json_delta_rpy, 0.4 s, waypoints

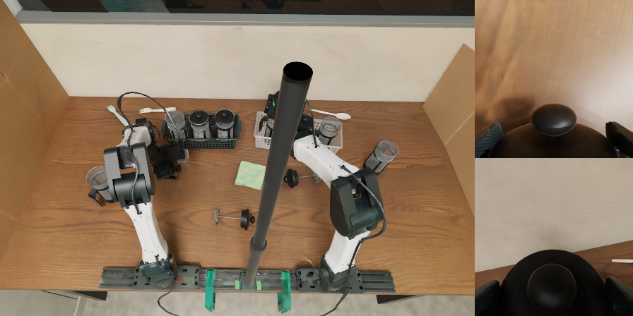R 526 -112 266, 95 -11 -30, -15 -98 -10, 71. L 375 273 40, 6 -40 -91, -98 -19 2, 71. Camera -153 43 979, 53 0 -85, 2 -100 1

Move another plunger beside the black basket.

{"right": {"position": {"x": 3.7, "y": 2.3, "z": -19.3}, "rotation": {"roll": -0.8, "pitch": 1.5, "yaw": 0.4}, "grip": 0.33}, "left": {"position": {"x": 5.4, "y": 3.8, "z": 17.7}, "rotation": {"roll": 0.5, "pitch": -2.0, "yaw": 0.5}, "grip": 1.00}}
